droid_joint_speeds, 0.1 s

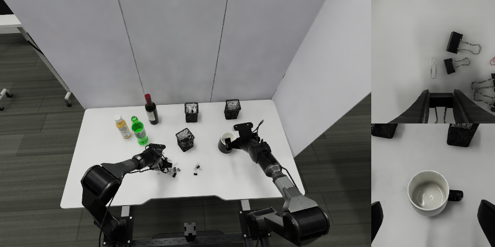R joints 12 74 -46 -4 28 2, 334 -248 200, 64 12 -75, 18 -98 -1, 99. L joints -37 101 -51 11 35 -37, 269 130 48, 16 -2 -99, -15 -99 -1, 23. Camera -95 -14 1040, 53 0 -85, -3 -100 -2

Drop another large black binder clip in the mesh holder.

[0.00, 0.00, 0.00, 0.00, 0.00, 0.00, 0.00, 0.00, -0.05, -0.06, -0.02, 0.12, 0.03, 0.84]
